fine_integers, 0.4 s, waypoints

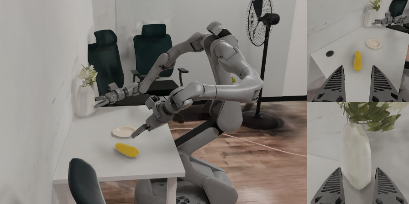R 747 -325 60, 91 39 -18, 39 -92 0, 119. L 460 385 161, 45 -55 -71, -78 -63 0, 99. Camera 566 1778 829, -11 -93 -34, -99 12 0
74682,-32497,6032,-21838,-4491,-18300,11868,45950,38509,16082,23776,-11335,9862,9898

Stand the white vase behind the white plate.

75886,-31887,5803,-21849,-4454,-18271,12000,45967,38528,16095,23784,-11338,9883,10015
